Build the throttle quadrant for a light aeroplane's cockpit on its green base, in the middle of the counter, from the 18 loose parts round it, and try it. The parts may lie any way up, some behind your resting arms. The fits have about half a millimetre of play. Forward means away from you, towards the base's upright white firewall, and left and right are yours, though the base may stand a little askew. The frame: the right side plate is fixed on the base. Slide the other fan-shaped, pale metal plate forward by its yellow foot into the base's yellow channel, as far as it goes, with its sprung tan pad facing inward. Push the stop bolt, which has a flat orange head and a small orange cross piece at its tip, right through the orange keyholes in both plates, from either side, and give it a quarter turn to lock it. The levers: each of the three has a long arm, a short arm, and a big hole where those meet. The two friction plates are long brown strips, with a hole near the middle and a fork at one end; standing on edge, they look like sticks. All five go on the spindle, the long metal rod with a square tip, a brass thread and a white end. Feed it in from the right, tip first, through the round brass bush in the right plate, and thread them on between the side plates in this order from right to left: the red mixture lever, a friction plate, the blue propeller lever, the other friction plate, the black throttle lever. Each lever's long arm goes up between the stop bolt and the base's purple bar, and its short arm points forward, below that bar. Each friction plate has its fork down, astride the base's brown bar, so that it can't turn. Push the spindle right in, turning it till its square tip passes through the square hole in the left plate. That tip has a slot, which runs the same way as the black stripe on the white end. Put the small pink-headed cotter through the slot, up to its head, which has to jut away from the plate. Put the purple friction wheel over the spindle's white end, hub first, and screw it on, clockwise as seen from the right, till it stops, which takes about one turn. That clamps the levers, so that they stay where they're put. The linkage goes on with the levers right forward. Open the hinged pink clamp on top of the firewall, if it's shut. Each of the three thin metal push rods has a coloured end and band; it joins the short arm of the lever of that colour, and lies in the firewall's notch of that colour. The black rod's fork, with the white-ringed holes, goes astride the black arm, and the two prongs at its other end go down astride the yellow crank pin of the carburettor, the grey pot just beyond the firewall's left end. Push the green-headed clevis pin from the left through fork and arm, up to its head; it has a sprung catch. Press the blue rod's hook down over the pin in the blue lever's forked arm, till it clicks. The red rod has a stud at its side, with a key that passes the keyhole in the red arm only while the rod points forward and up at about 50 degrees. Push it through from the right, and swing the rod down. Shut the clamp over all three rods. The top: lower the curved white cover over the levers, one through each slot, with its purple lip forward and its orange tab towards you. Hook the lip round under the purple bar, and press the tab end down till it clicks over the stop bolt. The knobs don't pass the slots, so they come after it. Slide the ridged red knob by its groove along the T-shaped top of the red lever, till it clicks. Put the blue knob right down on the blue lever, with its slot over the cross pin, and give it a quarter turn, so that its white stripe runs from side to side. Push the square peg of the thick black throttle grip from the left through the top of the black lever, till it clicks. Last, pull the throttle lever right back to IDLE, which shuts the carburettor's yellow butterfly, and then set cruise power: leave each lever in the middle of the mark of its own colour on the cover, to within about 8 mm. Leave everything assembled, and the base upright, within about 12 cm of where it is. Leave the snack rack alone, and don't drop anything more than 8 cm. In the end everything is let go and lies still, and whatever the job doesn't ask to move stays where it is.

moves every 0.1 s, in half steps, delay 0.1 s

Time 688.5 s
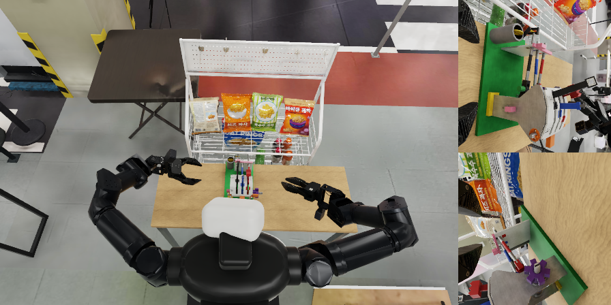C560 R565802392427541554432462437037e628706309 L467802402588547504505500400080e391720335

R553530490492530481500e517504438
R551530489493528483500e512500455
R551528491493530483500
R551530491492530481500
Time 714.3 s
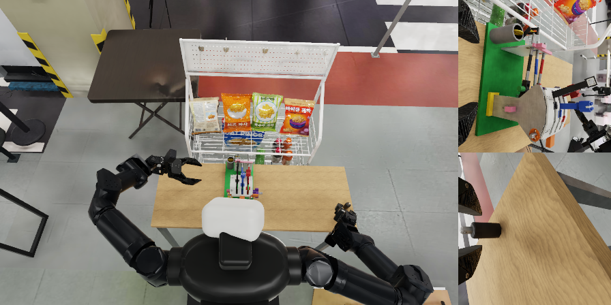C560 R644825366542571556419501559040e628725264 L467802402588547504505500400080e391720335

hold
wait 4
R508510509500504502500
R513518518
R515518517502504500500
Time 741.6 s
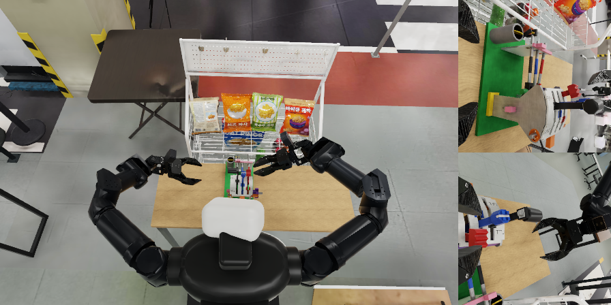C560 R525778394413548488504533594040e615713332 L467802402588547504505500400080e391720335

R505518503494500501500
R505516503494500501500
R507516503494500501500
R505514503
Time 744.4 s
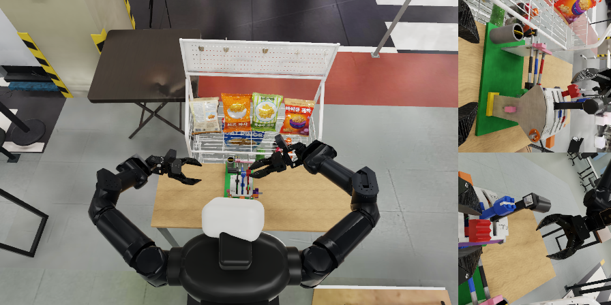C560 R520786394412546485504538592036e610718336 L467802402588547504505500400080e391720335

R500500500498500500469
R500500500498500500471
R500500500500500500471
R500500500500500500471
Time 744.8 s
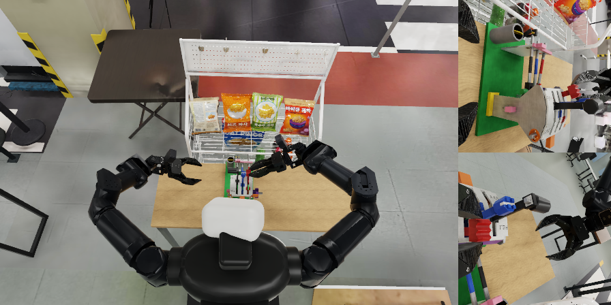C560 R520786394412545484503539592030e611718335 L467802402588547504505500400080e391720335

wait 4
R499494484514500499490
R496488468528500499490
R496486454533498500490
R493488452533498500490
R495492452533498500490
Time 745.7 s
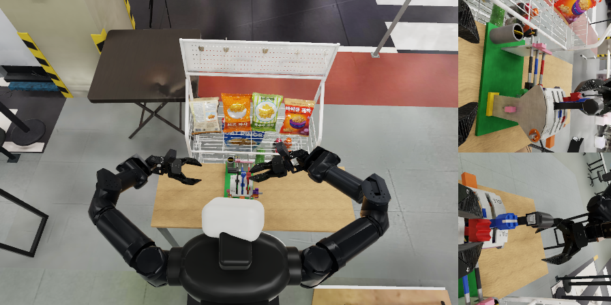C560 R520785389413548495504519598030e618716327 L467802402588547504505500400080e391720335

R495494450533498500490
R495498450533500500490
R496500454528498499490
R496502468516498499490
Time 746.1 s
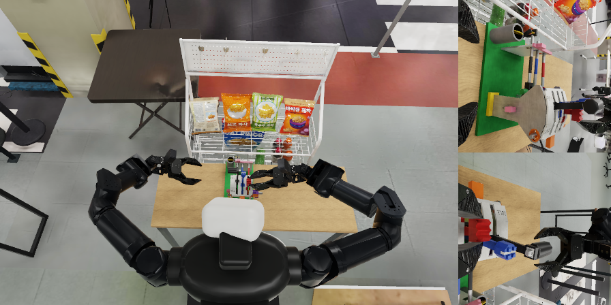C560 R520784380413549507504491600030e625715316 L467802402588547504505500400080e391720335

R496502476514500499490
R498504478516500501490
R497504474513500502490
R498504480510500500490
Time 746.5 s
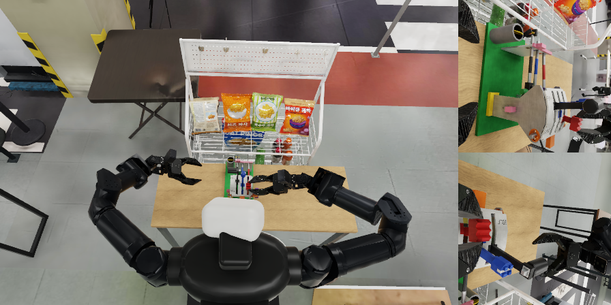C560 R519785376413548512504481598030e627715311 L467802402588547504505500400080e391720335

R499502484510500500490
R499500496500500500490
R499498506490500500490
R501496516490500500490
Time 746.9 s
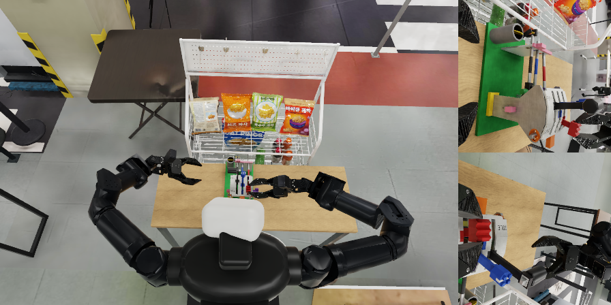C560 R519785374413548513503479598030e628715309 L467802402588547504505500400080e391720335

R500496512
R501498506
hold
hold
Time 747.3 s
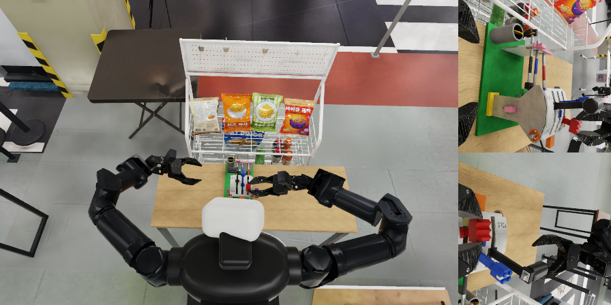C560 R519785375413548511503482598030e627715311 L467802402588547504505500400080e391720335

hold
hold
R500498502500500500514
R500498502500500500508
R500498502500500500506
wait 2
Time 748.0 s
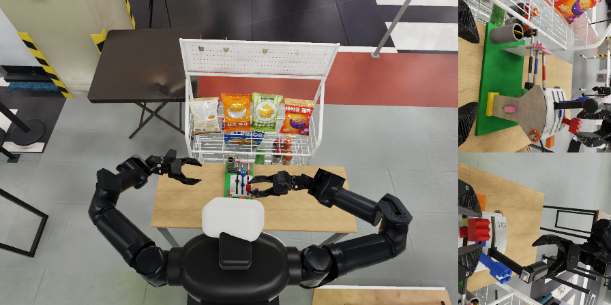C560 R519785375413548511503483598036e627715310 L467802402588547504505500400080e391720335

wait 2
R520488498
R540478495
R546470498
R540466497498500500500
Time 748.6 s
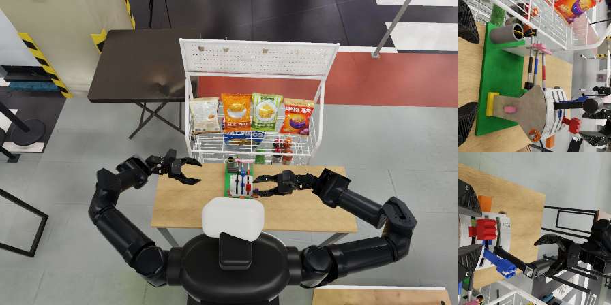C560 R525782375413549511503483598036e628714308 L467802402588547504505500400080e391720335

R511470526488502500500
R485478550482502501500
R478484547486500501500
R485496539486500499500
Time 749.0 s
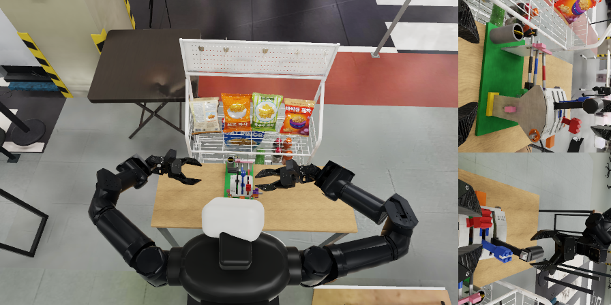C560 R526777380413549507504493600036e627713310 L467802402588547504505500400080e391720335

R481500532484500499500
R483500530486502501500
R488500523488502500500
R494500513494500499500
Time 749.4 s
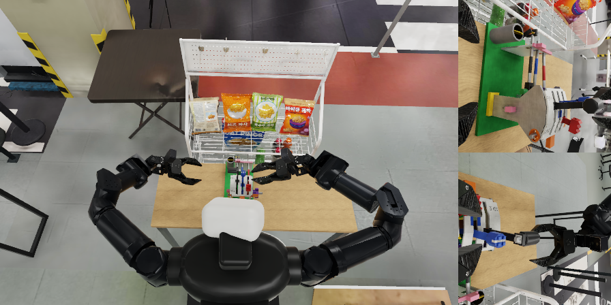C560 R522776386413549502504504600036e623713319 L467802402588547504505500400080e391720335

R492500510494500499500
R489500508490500500500
R487500506490500500500
R489500508490500500500
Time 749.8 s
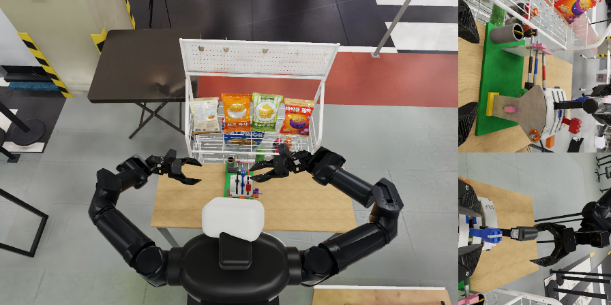C560 R520776388413549498504511599036e621713323 L467802402588547504505500400080e391720335

R487500506490500500500
R491500508492502499500
R497500505
hold
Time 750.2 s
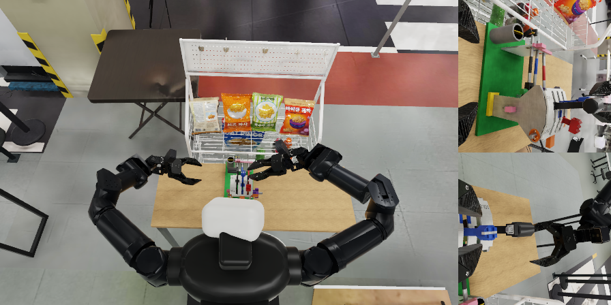C560 R518776389413549496505517598036e619713326 L467802402588547504505500400080e391720335

hold
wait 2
R490506500500496502500
R482512499498494502500
R482516499498494500500
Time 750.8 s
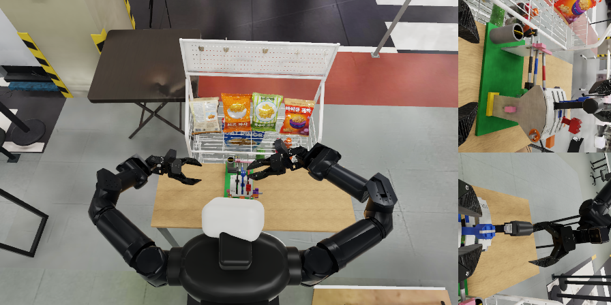C560 R516777389413548493502518598036e618713328 L467802402588547504505500400080e391720335

R492510499
R494508499
R492510499498498500500
R489512498
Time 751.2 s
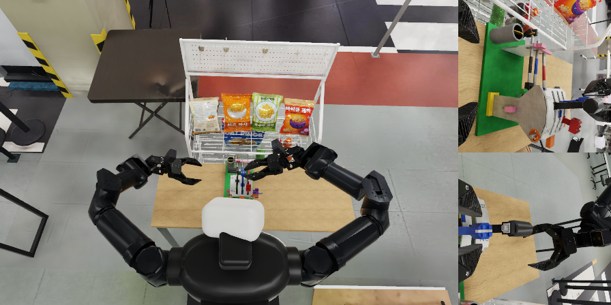C560 R514778390413548492501518598036e616714330 L467802402588547504505500400080e391720335

R494510499
R494510499500498502500
R489508498
R495508497
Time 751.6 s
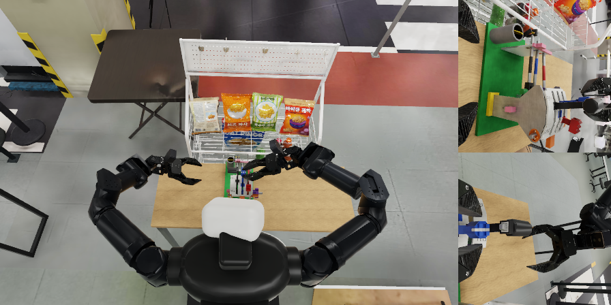C560 R512779390412547490499518598036e615715331 L467802402588547504505500400080e391720335

R500506498
R500504498500500498464
R500504498500502498464
R500502498500500500473
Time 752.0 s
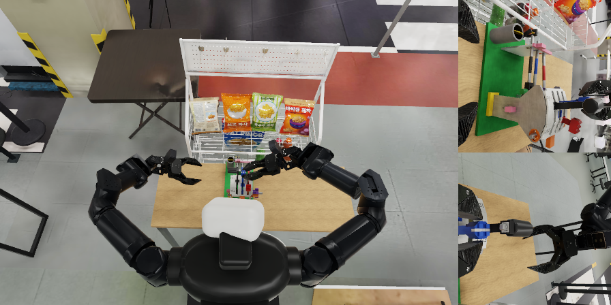C560 R512780389413548490499519598025e615715332 L467802402588547504505500400080e391720335

R500502498500500500479
R500504500500500500479
R500504498500500500479
R500502498
R499502496
R499502496
R500502498
R502504498
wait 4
R499500486510500500490
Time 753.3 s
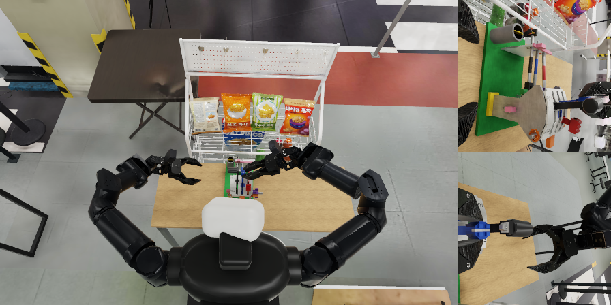C560 R512780389413548490499519598022e615715331 L467802402588547504505500400080e391720335

R498496476518500499490
R496494468516498499490
R496496478508498501490
R497498484508498501490
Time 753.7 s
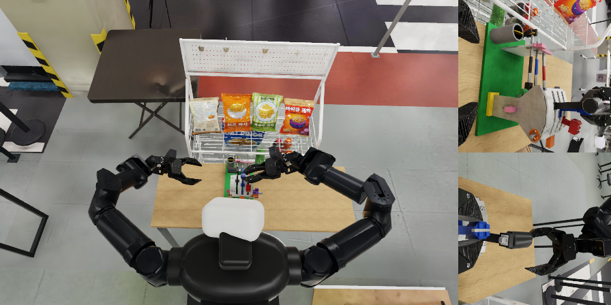C560 R512780386413549496500508600022e618715327 L467802402588547504505500400080e391720335

R497498486510500500490
R497498482510500500490
R497500482510498500490
R497500482508498501490
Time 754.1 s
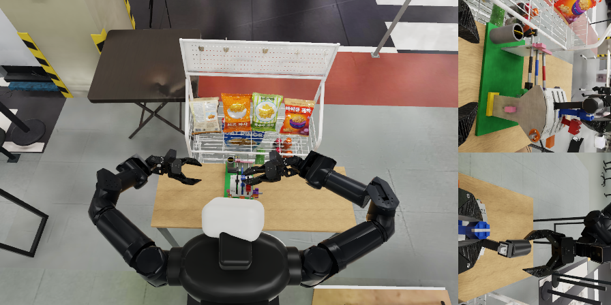C560 R511779383413549499499500600022e620714324 L467802402588547504505500400080e391720335

R497500484508500501490
R498500488
R499500492
hold
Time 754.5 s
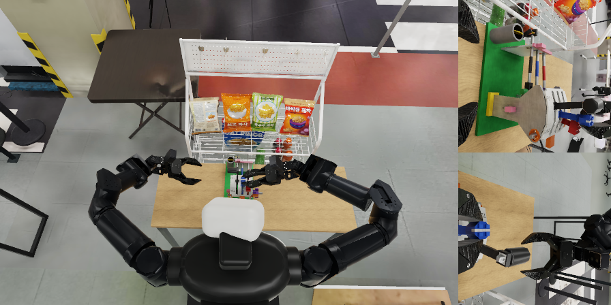C560 R511779381413549502499496600022e622714322 L467802402588547504505500400080e391720335

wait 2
R500500500500500500514
R500500500500500500508
R500500500500500500506
hold
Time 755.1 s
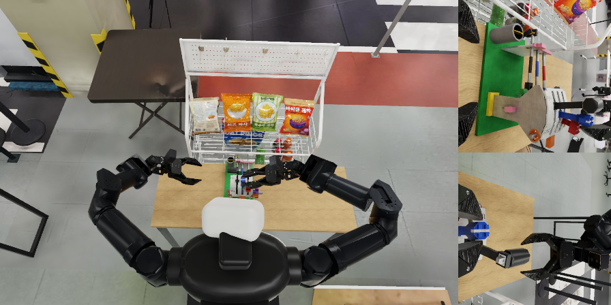C560 R511779381413549501499496600028e622714321 L467802402588547504505500400080e391720335

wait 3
R522492500
R545484502
R557486502500504500500
R561492501500506502500
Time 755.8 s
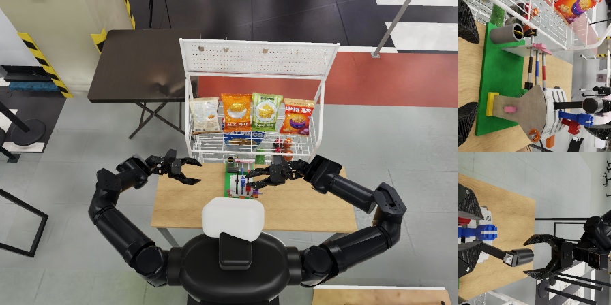C560 R517778380413549501500496600029e624714317 L467802402588547504505500400080e391720335

R563502490501510506514
R567514488499516508514
R550516487497512505511
R548516485499512506517
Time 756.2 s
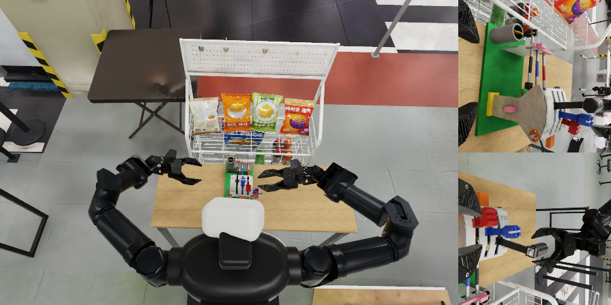C560 R530779379411546509508496600040e629713307 L467802402588547504505500400080e391720335

R558516483501516508514
R562526482497518507510
R558522485499516508517
R560522485499516508514
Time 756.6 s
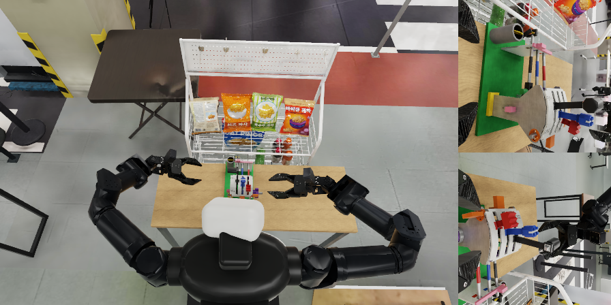C560 R541781376410540518518497598055e631713297 L467802402588547504505500400080e391720335

R558524485497516507510
R533514494498510502500
R528510495498508502514
R528508495501508504513
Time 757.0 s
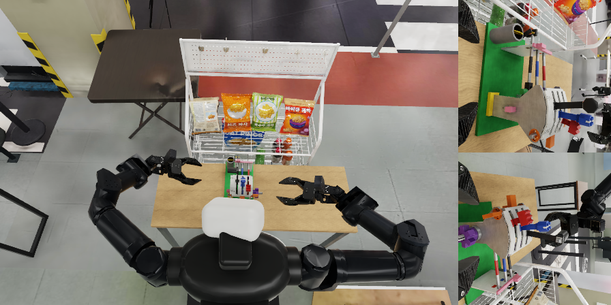C560 R550785373411537526527498596068e632713291 L467802402588547504505500400080e391720335

R531514492498508502511
R526510495498506502505
R520506496500506502500
R518506497
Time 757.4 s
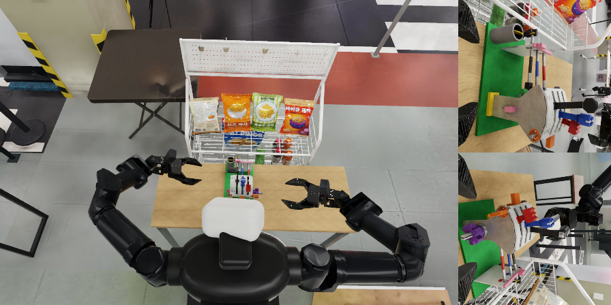C560 R555786372411535530532499595080e632713289 L467802402588547504505500400080e391720335

R516506497500504502500
R516506497500504502500
R518508497498506502500
R514504499
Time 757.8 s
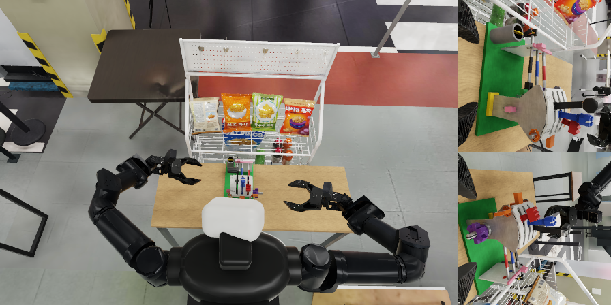C560 R558787371411533533534499594080e632713288 L467802402588547504505500400080e391720335

R508504501
hold
hold
hold
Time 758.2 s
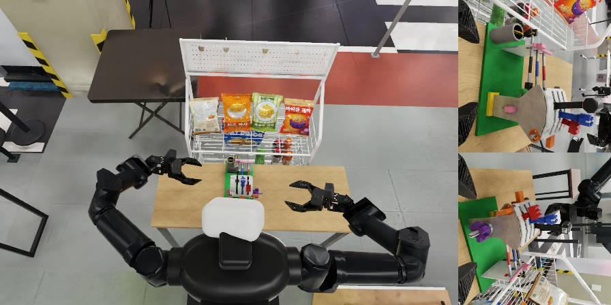C560 R559788371412533534535499594080e632713288 L467802402588547504505500400080e391720335

hold
hold
hold
hold
